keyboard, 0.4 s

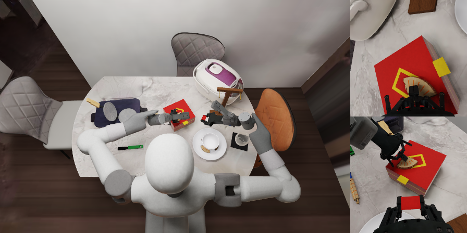R 172 998 515, -74 57 36, 43 -1 90, 30. L 14 1078 580, 49 72 49, 15 49 -86, 0. Camera 1202, -1 88 47, 100 1 0

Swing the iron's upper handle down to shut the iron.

R> a84 f27 w28 k1 q10 l3 x12 L> a71 r62 w12 i15 l13 z19
